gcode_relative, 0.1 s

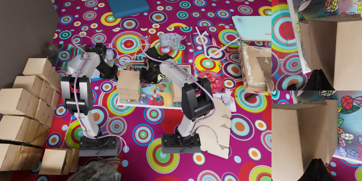R 317 -26 144, 8 45 -89, -16 -88 -45, 0. L 346 126 140, 0 -41 -91, -19 -89 41, 0. Camera -138 8 919, 46 0 -89, -3 -100 -2

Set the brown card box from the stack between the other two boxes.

T2 G91 G1 X-0.2 Y-0.3 Z0.3
